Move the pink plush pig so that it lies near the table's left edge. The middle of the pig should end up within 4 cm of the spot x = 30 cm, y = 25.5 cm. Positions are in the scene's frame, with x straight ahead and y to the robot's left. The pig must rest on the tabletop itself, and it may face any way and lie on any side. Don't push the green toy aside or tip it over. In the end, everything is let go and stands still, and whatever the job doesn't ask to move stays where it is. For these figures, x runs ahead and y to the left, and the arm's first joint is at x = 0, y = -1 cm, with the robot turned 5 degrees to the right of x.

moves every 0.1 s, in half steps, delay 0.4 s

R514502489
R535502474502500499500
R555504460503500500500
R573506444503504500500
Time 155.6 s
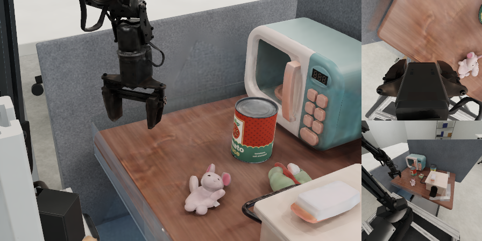C531 R483592402503600494408505539056

R582506437506506501500
R581506435506506501500
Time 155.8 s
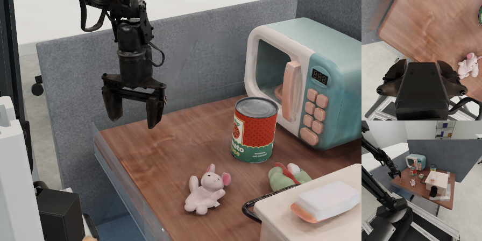C531 R484592402503600495407505537056

R570506441504508502500
R559504449503506500500
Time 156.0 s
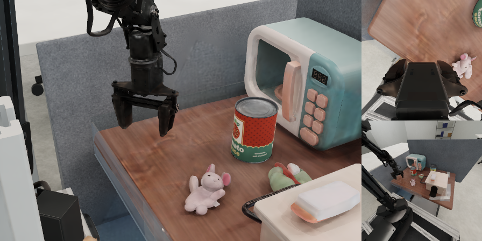C531 R489594398503600496407504536056

R543504461
R531504467
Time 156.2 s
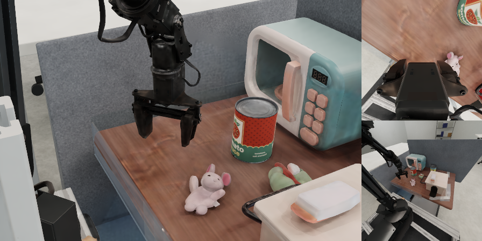C531 R497594393503600499406503535056

R516502478
R507502485
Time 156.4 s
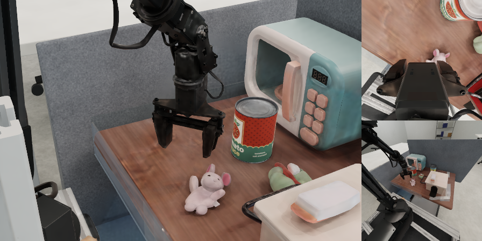C531 R503595388502600501407502536056

R501500492
R500502490
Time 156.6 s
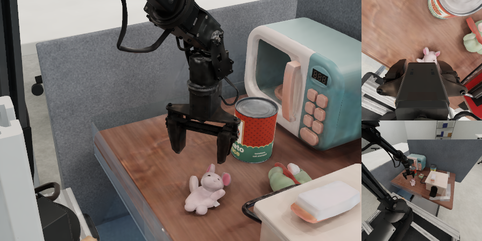C531 R507595386503600502407502537056

R500502490
R501500492
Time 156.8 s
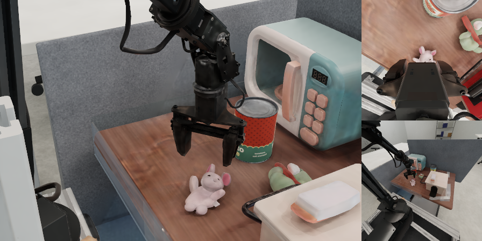C531 R509595385503600502407502538056

R501500492
R502500493
R499500496
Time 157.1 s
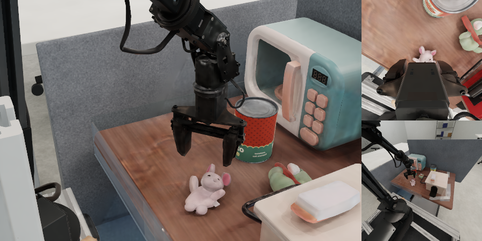C531 R508595385503600502407502538056

R500500497
hold
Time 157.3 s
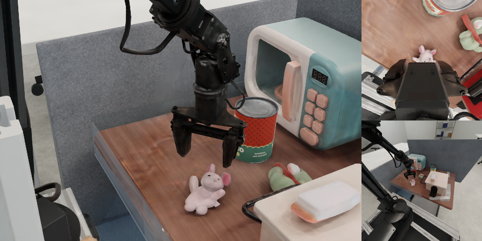C531 R509595384503600501408502538056

R502518499
R502534499
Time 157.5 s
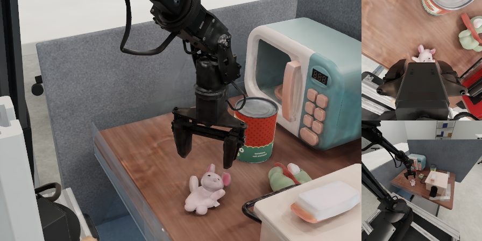C531 R509595384502600501408502538056

R503538498
R502534496
R500528497
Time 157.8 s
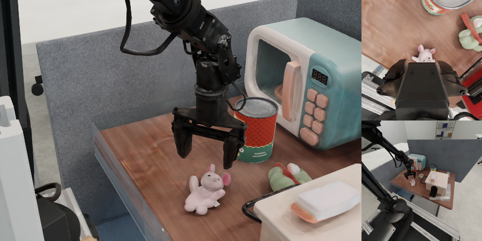C531 R509595384503600502408502538056

R500522497
R500520497
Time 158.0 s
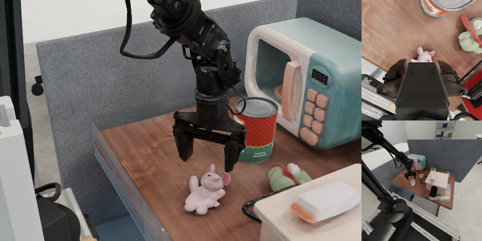C531 R509598384504600503408503538056

R500520500
R500520500
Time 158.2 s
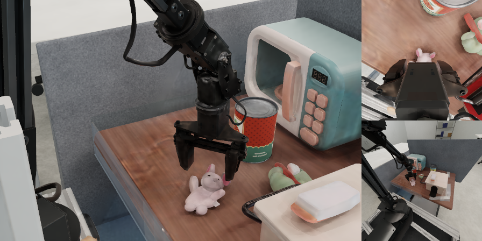C531 R510601384504600502408503538056

R499518498
R499514498
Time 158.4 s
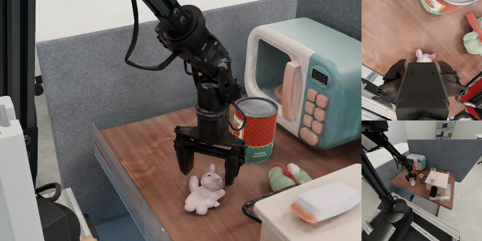C531 R510603384504600502408503538056

R500508500
R500504500
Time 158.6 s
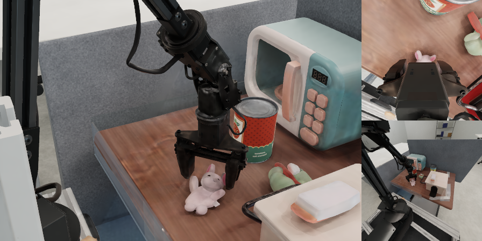C531 R510604384504600502408503538056

hold
hold
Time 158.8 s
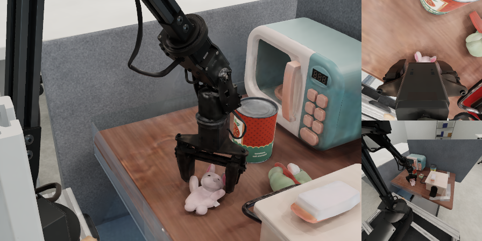C531 R510605384504600502408503538056

hold
hold
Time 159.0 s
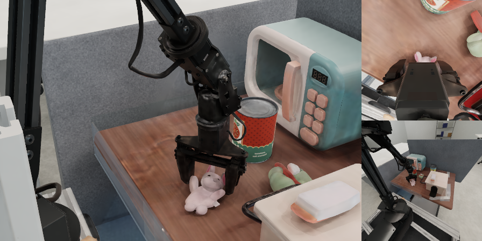C531 R510606383504600502408503538056

R500502500501500502460
R500502500501500502460
R500502500500502500460
R500500500500502500465
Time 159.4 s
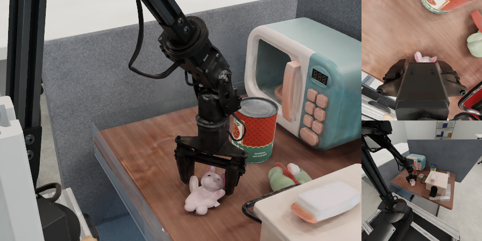C531 R510606383503600502407503538056

R500500500500500500465
R500500500500500500465
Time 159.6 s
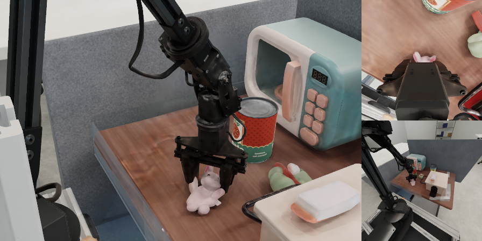C531 R510606383503600502407502537039

hold
hold
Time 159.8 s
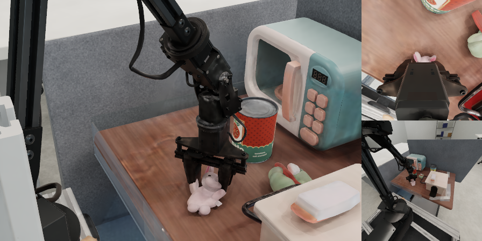C531 R510606383503600502407502538036

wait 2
R496480511
R493456525
R485446553500492500490
R482438583503482498490
R474458586502480496490
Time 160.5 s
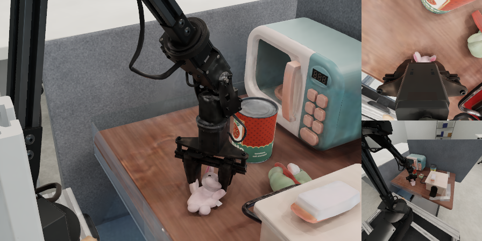C531 R510606383503600502407502538036

R477476579502482496490
R478486571500484500490
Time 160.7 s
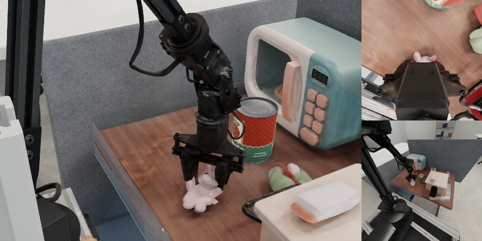C531 R509604384500600499408500539036

R484498569500486500490
R488508571500486500490
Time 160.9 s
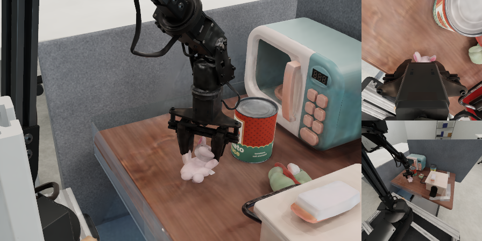C531 R507598393501600500406500534036

R488510568497486500490
R490520560497488500490
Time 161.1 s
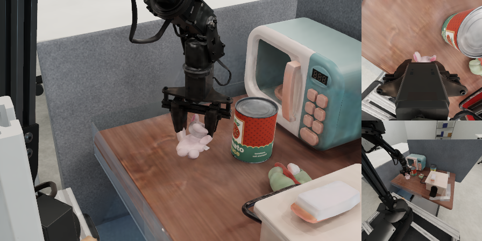C531 R505595401502600503404501528036

R490526554498490501490
R495526544498490501490
